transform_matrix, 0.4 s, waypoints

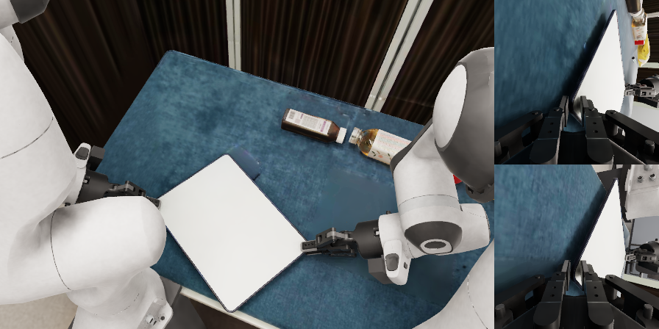R 230 -64 28, -26 81 -53, -16 51 85, 14. L 198 304 28, 26 -81 -53, 16 -51 85, 15. Camera -74 -31 874, 46 17 -87, 35 -94 0
right matrix: -0.953 -0.159 -0.258 0.230 -0.303 0.505 0.808 -0.064 0.002 0.848 -0.530 0.028; gripper: 0.014
left matrix: 0.952 0.159 0.262 0.198 0.306 -0.505 -0.807 0.304 0.004 0.848 -0.529 0.028; gripper: 0.015

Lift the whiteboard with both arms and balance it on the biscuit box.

right matrix: -0.953 -0.159 -0.257 0.232 -0.302 0.507 0.807 -0.068 0.002 0.847 -0.531 0.031; gripper: 0.029
left matrix: 0.952 0.159 0.262 0.198 0.306 -0.507 -0.806 0.309 0.004 0.847 -0.531 0.030; gripper: 0.030
